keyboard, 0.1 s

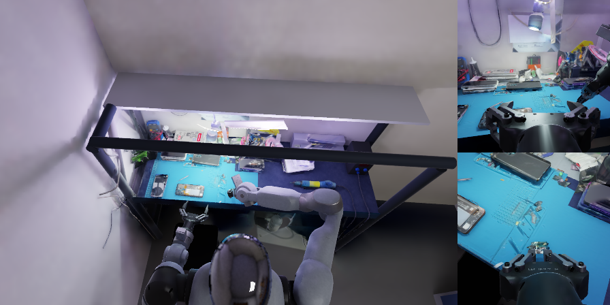R 20 1335 648, -21 87 45, 91 0 42, 15. L -152 1234 536, 23 24 94, 97 0 -24, 102. Camera 1361, 0 83 56, 100 0 0

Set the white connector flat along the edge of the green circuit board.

R> a1 f1 w4 x15
